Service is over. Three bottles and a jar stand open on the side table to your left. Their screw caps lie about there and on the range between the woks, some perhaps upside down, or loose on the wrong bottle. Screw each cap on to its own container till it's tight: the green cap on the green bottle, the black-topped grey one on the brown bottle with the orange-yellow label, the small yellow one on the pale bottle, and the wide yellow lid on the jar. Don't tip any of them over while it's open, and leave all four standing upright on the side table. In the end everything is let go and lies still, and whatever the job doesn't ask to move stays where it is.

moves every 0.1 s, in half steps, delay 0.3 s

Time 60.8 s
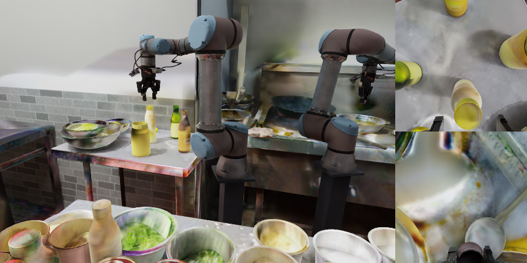C517 R757573669500600499416499445032 L434566610500600500434500425061

R273422514522558490490
R274424510536558485490
R273426504556558483490
R274428500575556480490
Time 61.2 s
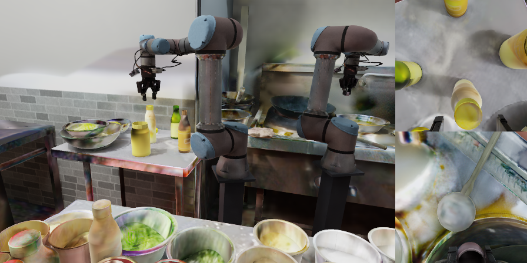C517 R730562673501600501406501467032 L434566610500600500434500425061

R272430496597554485490 L508488500500502500493
R272432489614550490490 L516474499500502500493
R271432483629544505490 L554446496500510500493
R269432475639538517490 L587420495500516500490
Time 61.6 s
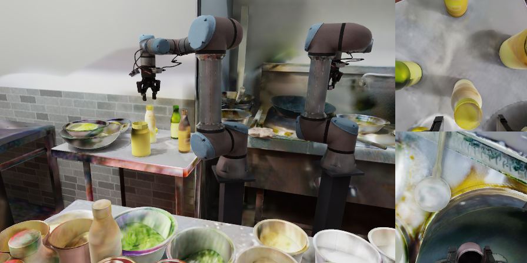C517 R703553675511597520401513492032 L434566609500600500434500425061

R269430460643520530490 L628404491500522500500
R271432451642506534490 L655394488500528500500
R320444452612498530490 L629416489500524500500
R322444440611482524490 L642418485500528500500
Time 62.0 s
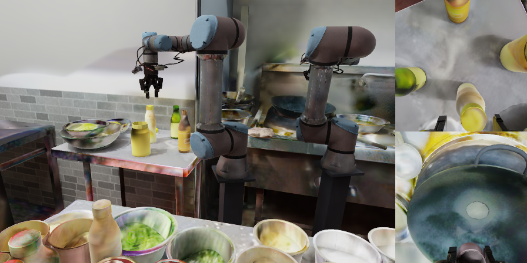C517 R676546675521576561402512518032 L439561609500600500432500427054

R360454444588482517490 L602444488500520500500
R361454440587474511490 L621436487500524500500
R385462445572476508490 L592454490500518500500
R379460439576472505490 L616442488500526500500
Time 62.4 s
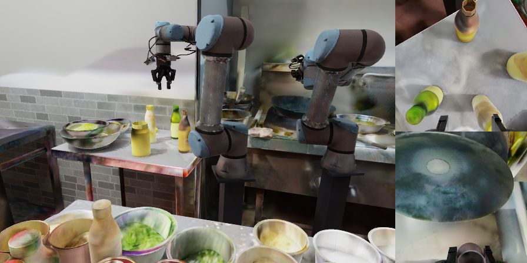C517 R652539670513535593402489518032 L458549608500600500423500436051

R398466441566476505490 L590456489500520500500
R385462432577472503490 L615444488500528500500
R401468435567476503490 L587456491500522500500
R387462423580470506490 L615444488500532500500
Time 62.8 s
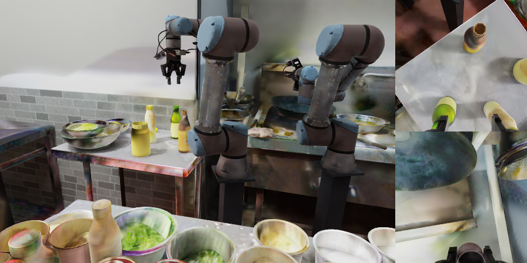C517 R637534664502505600401483503032 L470542607500600500418500443051

R406472430568474507490 L589456491500524500500
R383464412586468511490 L616442488500534500500
R364462392600460520490 L639432487500544500500
R342458371619454526490 L664420486500554500500
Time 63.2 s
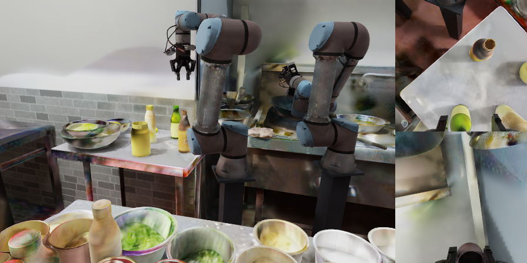C517 R626530658493479597402483489032 L481537606500600500413500451051

R334462349629448538490 L685412484502564500500
R331470334636446545490 L695408482502570500500
R336480321630444554490 L700408478502576500500
R339486313621442559490 L702408479500578500500
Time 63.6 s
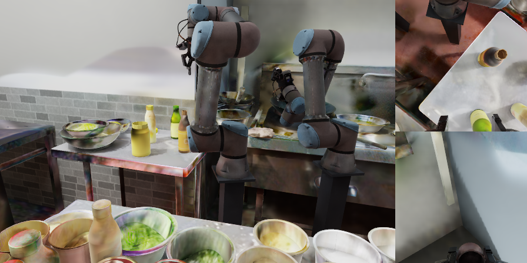C517 R610524648481442579406486468032 L497530605500600500406500467051

R348484311599440556490 L704410477500580500500
R352478310581440553490 L704410477500582500500
R369466325555444540490 L706414478500582500500
R385456341535448529490 L706418478500580500500
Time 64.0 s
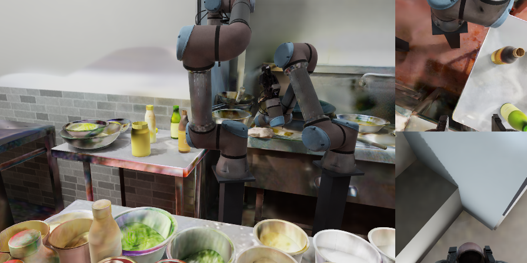C517 R590520628484407532420494441032 L521519603500600500400500497051

R413456375519460518490 L694434479500572500500
R435458404510470510490 L679446480500564500500
R459468439505480505490 L638470484500550500500
R479476461504488503490 L604490488500536500500
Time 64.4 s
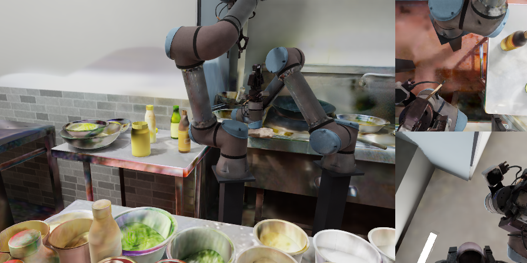C517 R571516605498400502438499421032 L549507601500600500406500534051

R490484480502494502490 L565500492500522500500
R496490487 L538504495500512500500
R500492492 L521502498500506500500
R501494494 L510502500
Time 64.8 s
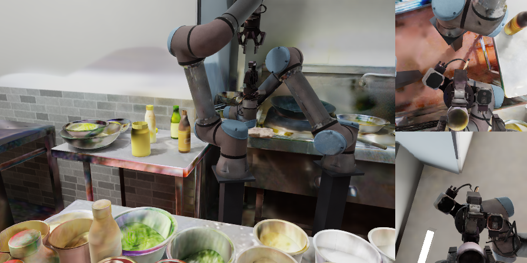C517 R566513598499400501445500417032 L565504599500600500415500552051

R503494496 L506502499
R502496498
hold
hold
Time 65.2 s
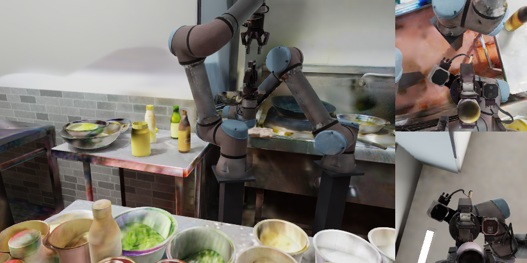C517 R566513597500400500445500416032 L567504599500600500416500554051

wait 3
L495514497
L491526492
L492542490
L490550488
L494552491
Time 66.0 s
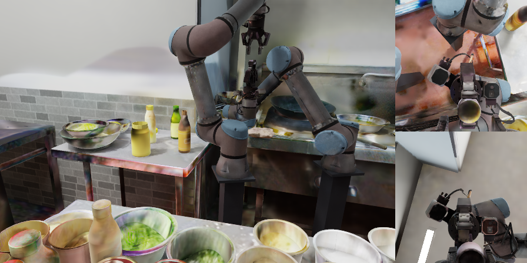C517 R566512597500400500445500416032 L568505599500600500416500554051

L495550495
L496536497
L498522498
L498512498500500498460
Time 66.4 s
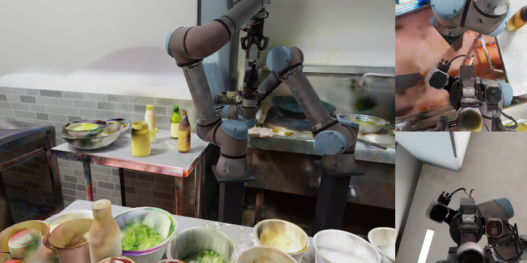C517 R567512597500400500445500416032 L567510598499600500416500554051

L498504500500500498460
L498502500500500498460
hold
L498500500500500500460
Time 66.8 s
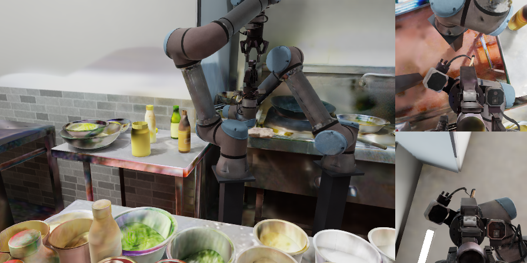C517 R566512597500400500445500416032 L566514597500600500416500554051

L500498500500500500468
L500498500500500500468
L500498500500500500468
R500500500500500500523
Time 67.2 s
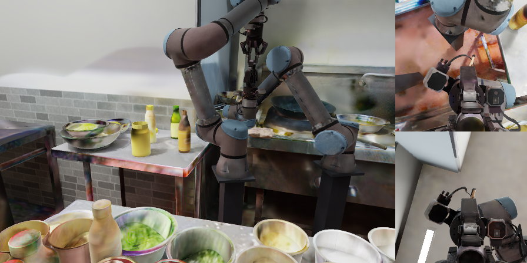C517 R566512597500400500445500416032 L566514597500600500416500554032

R500500500500500500523
R500500500500500500523
R500500500500500500523
R500518502500500500540 L494486499
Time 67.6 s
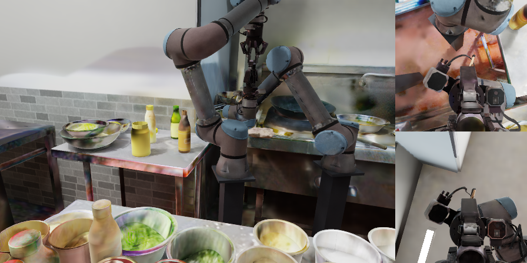C517 R566512597500400500445500416032 L566514597500600500416500554032

R497534504500500500540 L488476498500498500490
R491558513490502490533 L451480490500488500490
R486576522480504478533 L416488483500478500490
R477584532455510448525 L371518474500464500490
